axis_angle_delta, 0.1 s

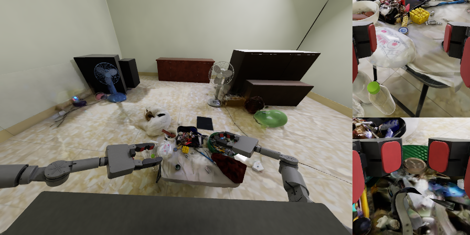R 752 -355 79, 68 63 -37, 68 -74 -1, 10. L 520 155 148, 50 -71 -50, -84 -55 -5, 106. Base. Camera 133 3 775, 79 2 -62, 3 -100 1

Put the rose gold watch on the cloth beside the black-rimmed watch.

right position: 0.0 0.0 0.4; rotation: -0.80 -0.31 -0.51 0.3; gripper: 1.0
left position: 0.0 0.0 0.0
base: 0.0 0.0 0.0
